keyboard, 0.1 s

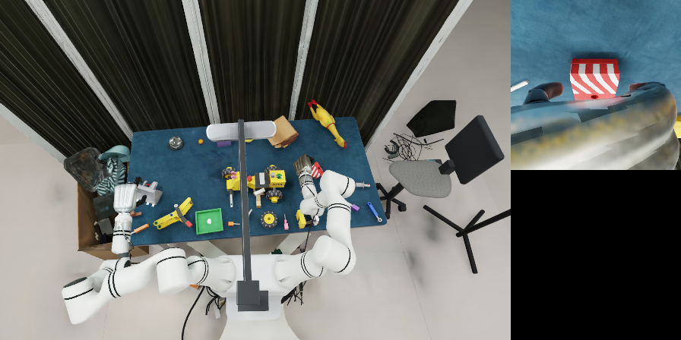R 256 1294 662, 43 88 20, -41 -1 91, 83, tips -9 70 141, -18 143 151, -18 82 83, -33 77 73, -53 77 67. L -457 1115 480, 30 74 60, -18 -58 80, 49, tips -3 85 144, 13 129 162, 19 77 104, 39 77 99, 54 76 80. Camera 1356, 0 89 45, 100 0 0

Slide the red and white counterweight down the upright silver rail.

R> z7
